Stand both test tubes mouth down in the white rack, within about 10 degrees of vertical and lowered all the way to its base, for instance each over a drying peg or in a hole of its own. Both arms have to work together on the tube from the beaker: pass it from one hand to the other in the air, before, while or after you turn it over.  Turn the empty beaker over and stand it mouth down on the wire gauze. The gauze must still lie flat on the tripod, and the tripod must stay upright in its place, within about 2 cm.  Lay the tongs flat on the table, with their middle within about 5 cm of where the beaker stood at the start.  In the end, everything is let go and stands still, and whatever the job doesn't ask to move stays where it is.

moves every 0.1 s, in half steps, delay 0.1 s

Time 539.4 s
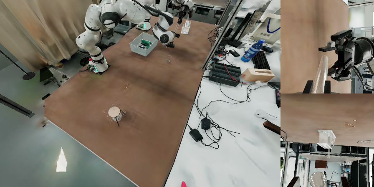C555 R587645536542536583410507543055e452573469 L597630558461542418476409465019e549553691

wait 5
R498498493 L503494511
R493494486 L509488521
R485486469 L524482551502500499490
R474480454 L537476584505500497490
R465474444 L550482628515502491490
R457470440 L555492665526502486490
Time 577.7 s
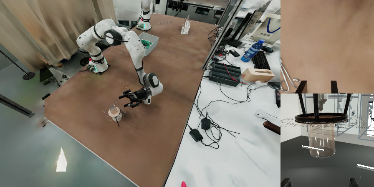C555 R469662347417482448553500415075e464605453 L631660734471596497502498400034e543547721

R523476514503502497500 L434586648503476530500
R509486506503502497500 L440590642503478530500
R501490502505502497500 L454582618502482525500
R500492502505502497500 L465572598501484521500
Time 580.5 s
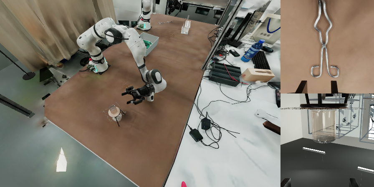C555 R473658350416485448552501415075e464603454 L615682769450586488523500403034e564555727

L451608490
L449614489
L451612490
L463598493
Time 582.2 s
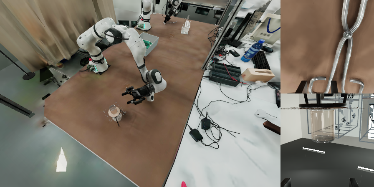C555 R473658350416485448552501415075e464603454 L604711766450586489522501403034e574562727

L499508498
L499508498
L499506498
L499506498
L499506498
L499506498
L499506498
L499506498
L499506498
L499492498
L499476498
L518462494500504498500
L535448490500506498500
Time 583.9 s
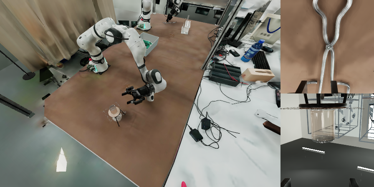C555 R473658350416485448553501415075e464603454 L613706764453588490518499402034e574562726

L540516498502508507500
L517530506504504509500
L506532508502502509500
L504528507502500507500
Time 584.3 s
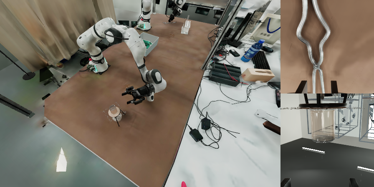C555 R473658350416485448553501415075e464603454 L619708762452587493514499401034e577565725

L507518504
L509508504
L512500503
L510500502
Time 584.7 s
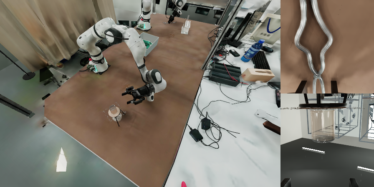C555 R473658350416485448553501415075e464603454 L619712762450586493514500401034e580567725

L510500502
L510500502
L510500502
L510500502
L507500504
L506500501
hold
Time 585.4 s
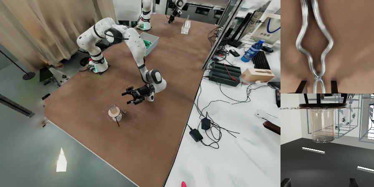C555 R473658350416485448553501415075e464603454 L620712763450587493514500401034e581568725

hold
hold
hold
L498500500500500500465
L498500500500500500465
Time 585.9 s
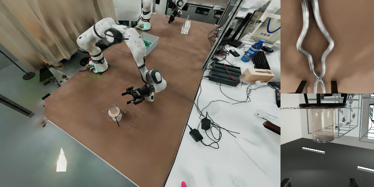C555 R473658350416485448553501415075e464603454 L620712763450587493513500401034e581568725

L498500500500500500467
L494500499500500502482
L494500499500500502485
L494500499500500502485
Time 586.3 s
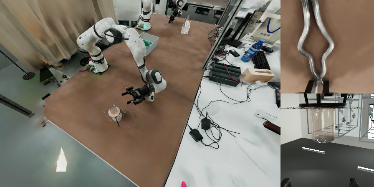C555 R473658350416485448553501415075e464603454 L621712763451587493514500401015e581568725

L494500499500500502485
L494500499
L494500499
L494500499
L494500499
L496488499
L496476499
L498446493500504500490
L499416487500508498490
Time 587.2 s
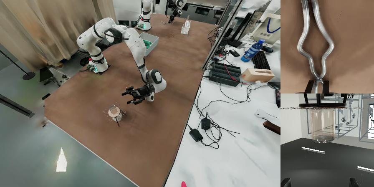C555 R473658350416485448553501415075e464603454 L620711762449586493514500401015e580567725

L497386448501526496490
L491362413503544497490
L479354369503564495490
L469358336501574494490
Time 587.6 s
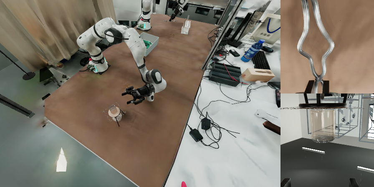C555 R473658350416485448553501415075e464603454 L622700755448585499501499400015e574562721

L460370323500580494490
L457380326500582494490
L459392337502584492490
L461400346502584492490
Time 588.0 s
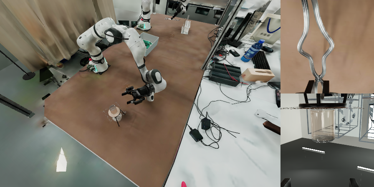C555 R473658350416485448553501415075e464603454 L619683725451585518462498407015e558552713

L465410351502584492490
L469418352501584494490
L473426353501586494490
L477432354501586494490
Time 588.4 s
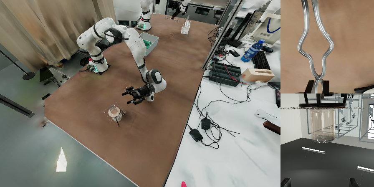C555 R473658350416485448553501415075e464603454 L614672697463586535427497431015e546548709

L481438353502586492490
L488440353502584492490
L493444350502584492490
L495448348502584492490
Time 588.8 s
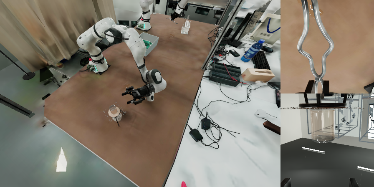C555 R473658350416485448553501415075e464603454 L609666671482587546405497468015e541547704

L498458345502584492490
L501470339504584493490
L505484332503584495490
L507496326501584494490
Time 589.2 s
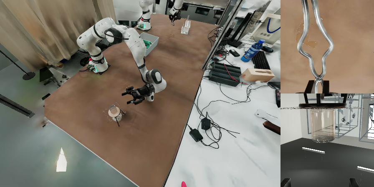C555 R473658350416485448553501415075e464603454 L604661643506587549401498516015e539548698

L506506320501582494490
L507510318500582494490
L504516313500582494490
L502518311500584494490
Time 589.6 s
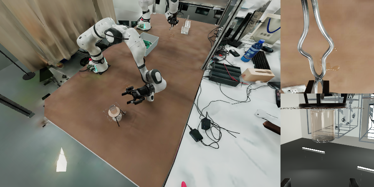C555 R473658350416485448553501415075e464603454 L601664620523587543414498551015e541551689

L498524310500584494490
L497528307497584495490
L495536307497584495490
L494540305497584495490
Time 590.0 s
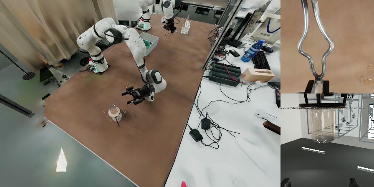C555 R473658350416485448553501415075e464603454 L598671593539587529443498582015e545558678

L492548304497584495490
L489554299497584495490
L485560296495582495490
L483566296495582495490
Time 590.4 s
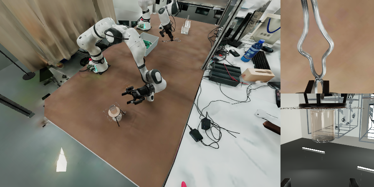C555 R473658350416485448553501415075e464603454 L594682567547588510483498598015e549568666

L482572293495584495490
L480578291495584495490
L481578304495578497490
L485576315493572496490
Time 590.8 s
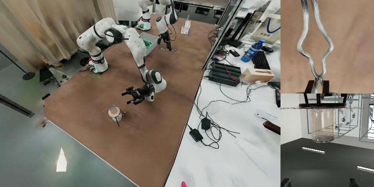C555 R473658350416485448553501415075e464603454 L590697540546588490525498597015e552584654

L493560350493554494490
L497542382491540494490
L503518416491524494490
L504496441491516494490
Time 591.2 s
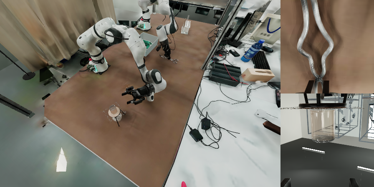C555 R473658350416485448553501415075e464603454 L587711522541588479549498587015e554602645

L502490461493510496490
L499492473495508497490
L498492477495506497490
L497492479495506497490
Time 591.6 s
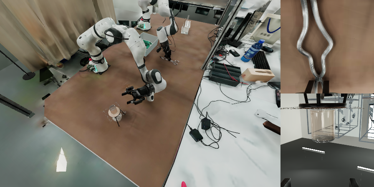C555 R473658350416485448553501415075e464603454 L588712519542588477551499586015e554607644

L497492479495506497490
L497492481495506497490
L497492481495506497490
L497492481495506497490
L497492481495506497490
L497492481495506497490
L498492483494504499490
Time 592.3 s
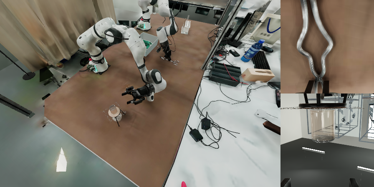C555 R473658350416485448553501415075e464603454 L588712518542587476552498585015e553607644

L498492483494504499490
L500492485
L499492489
L499492489
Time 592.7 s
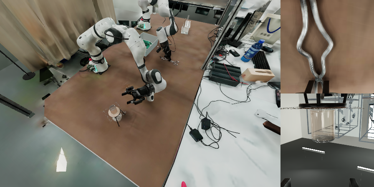C555 R473658350416485448553501415075e464603454 L588712517542587475553499585015e553607644

L499492489
L499492489
L499492489
L498492491
L498492491
L498492491
L500492492
L500492492
L500492494
L500492494
L500492494
L500492494
L500492494
L500492494
L500492494
L501492496
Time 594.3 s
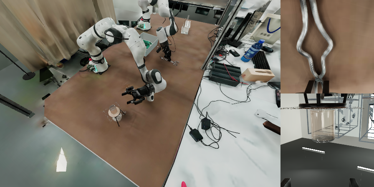C555 R473658350416485448553501415075e464603454 L588712517542587474554499584015e553608644

L500492498
L502492499
L502492499
L502492499
L502492499
L502492499
L502492499
L502492499
L502492500
L502494500
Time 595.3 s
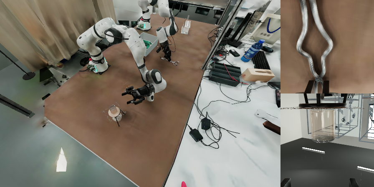C555 R473658350416485448553501415075e464603454 L587712516542587473554500584015e553608643

L501496502
L501498502
hold
L501498502500500500524
L500498502500500500525
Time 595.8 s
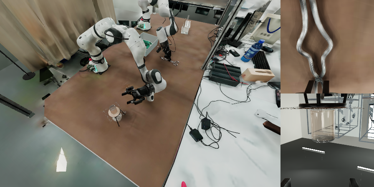C555 R473658350416485448553501415075e464603454 L588711516542587473554500584015e554608644

L500498502500500500524
L499498504502500500515
L499498504
L501500504
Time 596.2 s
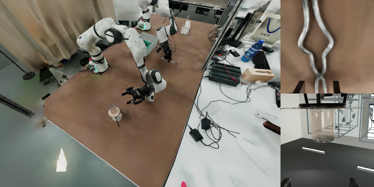C555 R473658350416485448553501415075e464603454 L588711516542586472554501584040e554608644

L500500506
L500502506
L499502506
L499502506
L499502506
L499502506
L500490506
L500478506
L501446511504496501500
L504414517503494503500
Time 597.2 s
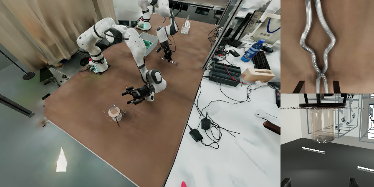C555 R473658350416485448553501415075e464603454 L588710515542586472553501585040e554607644

L512384552506470516515
L519366587509450531515
L528364627512426544514
L532366652512410552500
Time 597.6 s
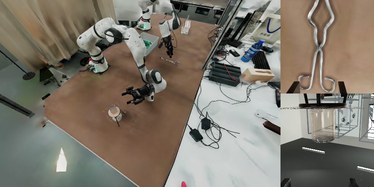C555 R473658350416485448553501415075e464603454 L590695519537591480538505592054e555600647

L532378667513400557500
L527388670513396557500
L524400667514394557500
L521408662514394557500
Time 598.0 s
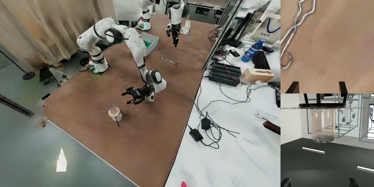C555 R473658350416485448553501415075e464603454 L599673543511599500478502598054e562585658

L518416657514394557500
L517420653515392555500
L517426653516392558500
L516428650518392558500
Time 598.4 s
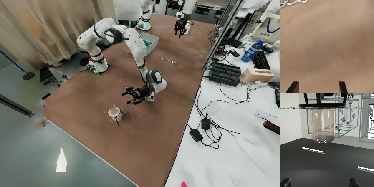C555 R473658350416485448553501415075e464603454 L604662562482598504436485576054e568578669

L516432650518394558500
L516436648518394558500
L516444648518396560500
L518450649520396561500
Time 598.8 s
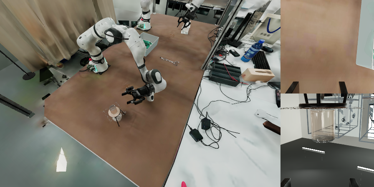C555 R473658350416485448553501415075e464603454 L610651583452588493415457531054e574571683

L518458651519396563500
L518462649519396565500
L519468647516396566500
L519472645514396567500
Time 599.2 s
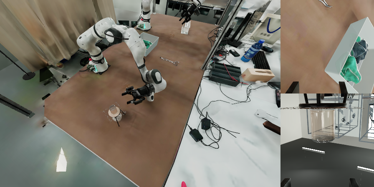C555 R473658350416485448553501415075e464603454 L617645603435569469432429485054e574565699

L520478643512396569500
L520482641509398570500
L521486637505398571500
L524490636501398570500
